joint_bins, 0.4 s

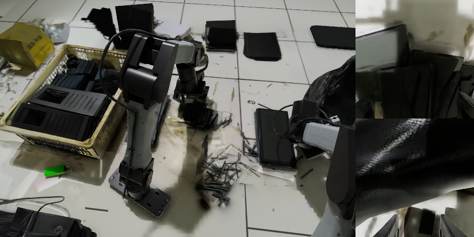R joints 19 119 69 -13 42 56, 452 -189 28, 54 -51 -67, -72 -70 -4, 39. L joints 9 113 79 -53 11 -9, 368 258 41, 7 -19 -98, 31 -93 20, 76. Camera -122 6 717, 48 32 -82, 55 -84 0

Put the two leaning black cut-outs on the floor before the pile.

126 133 126 139 127 123 99 128 132 126 134 128 129 195
